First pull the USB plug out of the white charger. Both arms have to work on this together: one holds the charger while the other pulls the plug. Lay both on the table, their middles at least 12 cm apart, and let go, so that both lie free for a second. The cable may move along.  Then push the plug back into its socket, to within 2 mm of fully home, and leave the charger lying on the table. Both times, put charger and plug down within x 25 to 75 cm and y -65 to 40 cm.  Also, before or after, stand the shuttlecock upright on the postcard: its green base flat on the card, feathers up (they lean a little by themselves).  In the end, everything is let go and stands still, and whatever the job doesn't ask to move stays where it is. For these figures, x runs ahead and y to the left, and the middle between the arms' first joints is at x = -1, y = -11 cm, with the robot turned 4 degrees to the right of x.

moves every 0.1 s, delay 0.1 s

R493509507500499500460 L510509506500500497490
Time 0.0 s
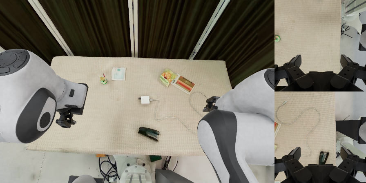C568 R565643273501600497490497401085e553555160 L440641286500600499491499400085e430556171

R487518514500499500460 L519518511500499494490
R477532525500499500460 L533533519500498490492
R473538531501498500469 L538539523500498488500
R469540534501498501478 L543541525500498486500
R469540534501498501488 L543541526500498486500
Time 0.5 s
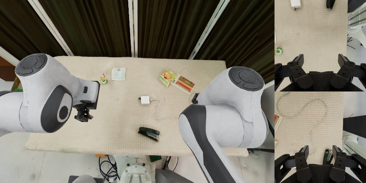C568 R555656283501600498493498400047e554551173 L454654293515599499494500400075e429552182

R470540534 L543540526500498486500
R469540534500498500500 L544541526500498486500
R468541534500497500500 L544540527500498485500
R469540536 L544541527500498485500
R471541535501498500500 L544540527500498485500
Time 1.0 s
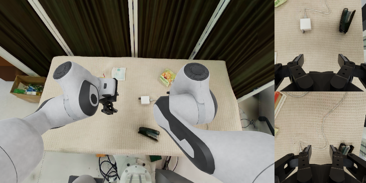C568 R538679302501600499497499400040e553550206 L479677306541591499498500400075e436550215

R470541534 L544540527501498486500
R471539533501498500500 L542539527501498486500
R471538533501497500500 L542539526501498486500
R477530527 L534531522500498489500
R483524521 L526524518500498491500
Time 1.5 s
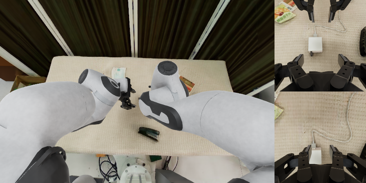C568 R523699318500600500502500400040e551559232 L500698318561579500502499400075e448558241

R493510511 L513509510501499495500
R498503504 L504502504
R502499499
R501499499
hold
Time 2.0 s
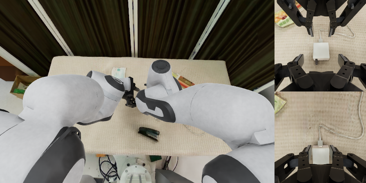C568 R521702321500600500501500400040e550563238 L503700320565576502502500400075e451563248

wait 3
R502506500500499500490 L506506500500500500491
R504511501500499500490 L511511500500500501491
R504517501500499500493 L516517501500499501493
R503519502 L517518502
R500516502 L514517502
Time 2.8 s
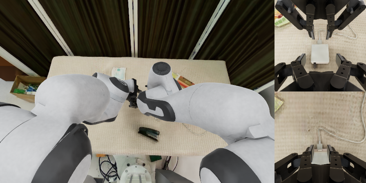C568 R522707321500600500503500400030e550565241 L509706320564577501503499400066e453566251

R499513502 L510516503
R499511501 L508514503
R499510501 L508514502
R500507501 L505508501
R500503502 L502503501
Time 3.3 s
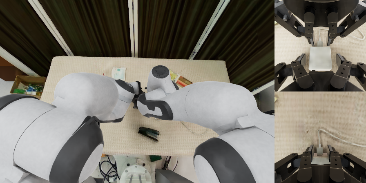C568 R522713321500600500503500400030e549568244 L513713320564577501503499400066e456570255

R500500501 L500498501
hold
hold
hold
R500500500500499500470 L500500500500500500460
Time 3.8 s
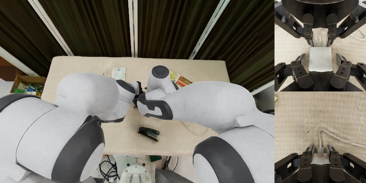C568 R522713321500600500503500400030e549568245 L513712320564577502503500400066e456571255

R500500500500499500470 L500500500500500500460
R500500500500500500474 L500500500500500500460
R500500500500500500484 L500500500500500500460
R500500500500500500487 L500500500500500500460
R500500500500500500487 L500500500500500500460
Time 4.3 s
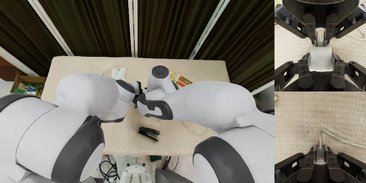C568 R522713321500600500503500400013e549568245 L513712320564577502503500400045e457571255

R504500501500500500487 L500500500500500500460
R508500501 L500500500500500500460
R514500501
R518500501
R529501502 L498501500
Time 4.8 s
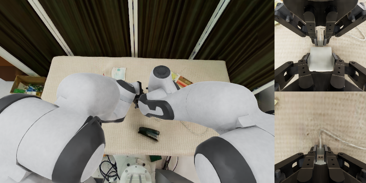C568 R526713321501600500503500400013e551567244 L513712320564577502503500400045e457571255

R532500502
R534499501
R533499502
R531501501
R529503501
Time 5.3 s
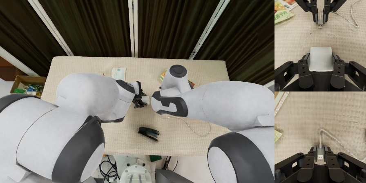C568 R544713322501600500503500400013e556567244 L513712320564577502503500400045e457571255

R516505500
R505507501
R497506501
R499503501
R501500501
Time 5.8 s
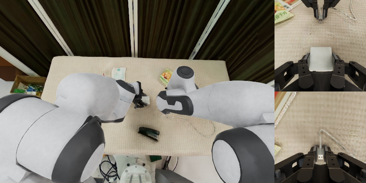C568 R548715322501600500503500400013e558568245 L513712320564577502503500400045e457571255

hold
hold
R500500501500500500529 L500500501500500500527
R500499501500500500529 L500500501500500500527
R500497501500500500528 L500500501500500500527
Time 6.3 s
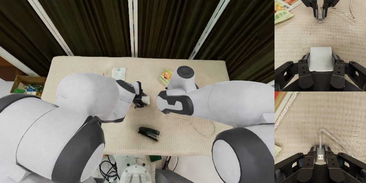C568 R548715322501600500503500400023e558567245 L513712320564577502503500400051e457571255

R500496500500500500519 L499500500500500499521
R500491499500500500510 L500499500500500499513
R499487499 L500499500500500499505
R499486499
R500488499
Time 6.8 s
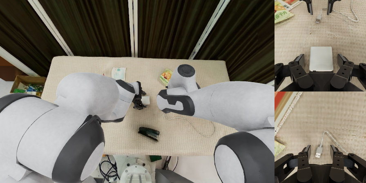C568 R548710322501600500503500400042e558566243 L513713320564577502503500400072e456571256

R501494498
R500498498
hold
hold
hold
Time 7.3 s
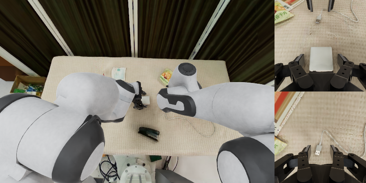C568 R548709322501600500503500400042e558564241 L513713320565576502503500400072e456571256

hold
R500502501500505501486 L500499500500500500488
R499505501500510501486 L500499500500500500488
R498508502500513500489 L500500500500500501490
R497509503500515499500
R497509503500513499500
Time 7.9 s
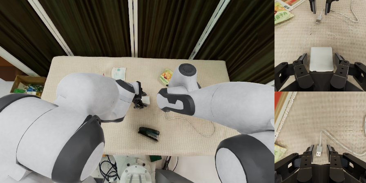C568 R548711322500600500487500401028e558565242 L513712321565576502503500400060e456571256

R498510503500511500500
R500509502500506500500
R500508502
R500503501
hold
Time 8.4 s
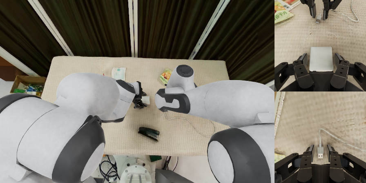C568 R547715323500600499475499403028e556568245 L513713321564577502503500400060e457571256

hold
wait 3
R500500500501500500472 L500499500500500500460
R500500500500500500472 L500499500500500500460
R500500499500500500476 L500500500500500500460
R500500500500500500485 L499501499500500500460
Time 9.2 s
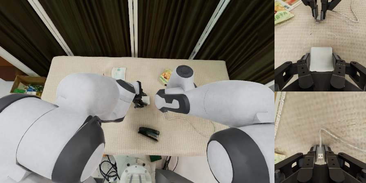C568 R547715323500600500475500403014e556568245 L513712321564577502503500400047e457571255

R500500500500500500487 L499501499500500500460
R500500500500500500487 L499501499500500500460
R498495499500499500487 L499501499500500500460
R496491499500498500490
R484491497500491500490
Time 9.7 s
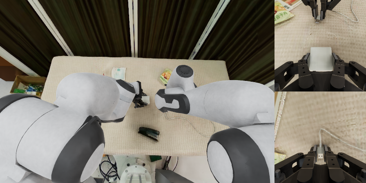C568 R546713323500600501477501403013e556567245 L513712321564577502503500400045e457571255

R474496496499484500490
R469501495499484500490
R472501497500486500490
R479500499500491500490
R481500499500495500490
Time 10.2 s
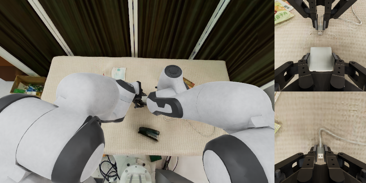C568 R533712321500600500502500400013e553567244 L513712321564577502503500400045e457571255

R484501499
R486500499
R493500500
hold
hold
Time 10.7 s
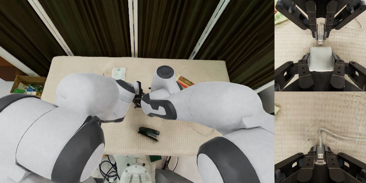C568 R527712321500600501503500400013e551567244 L513712321564577502503500400045e457571255

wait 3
R498500500
R496500500
R494500499
R494501499
R493501499
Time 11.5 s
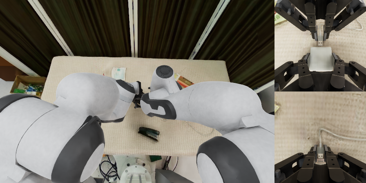C568 R526712321500600500504500400013e550567244 L513712321564577502503500400045e457571255

R494500500
R494499501
R494500500
R493500499
R493500500
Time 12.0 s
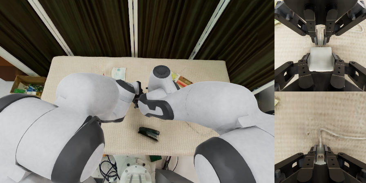C568 R523712321501600500504500400013e549568244 L513712321564577502503500400045e457571255

R495501500
R496501500
R496500500
R496500500 L502501500
R496500500 L502501500
R496500500 L502501500
R496500500 L502501500
R497500500 L502501500
L502501500
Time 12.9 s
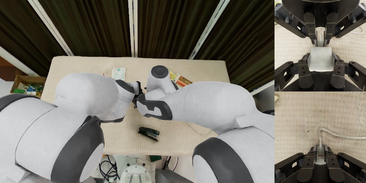C568 R522712321501600500504500400013e549568244 L512712320564577502503500400045e456571255

L502501500
L502501500
L502501500
L502501500
L502501500
R501500500500500500540 L502501500500500500530
R501500500500500500540 L502501500500500500530
R501500500500500500540 L502501500500500500530
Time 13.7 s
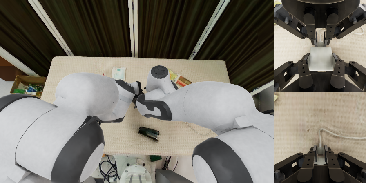C568 R522712321500600500503500400024e549567244 L513713320564577502503500400052e456570255

R500500499500500500540 L501498502500500499523
R499492499500500500537 L497487504500500499515
R499483500500500500527 L491482501500500499507
R499469499500500500518 L483470499
R499463499499500500509 L478463497
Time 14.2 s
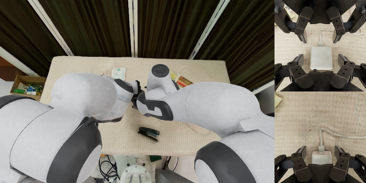C568 R522706322500600501503501400070e549565241 L510707321564577502503500400075e453567251

R490459501500498502500 L468459492499501502500
R481458505500496503500 L461459487499501504500
R466460511501493506500 L453461479499501507500
R457462515502491508500 L448461475500502508500
R451465518503490510500 L445463473499502509500
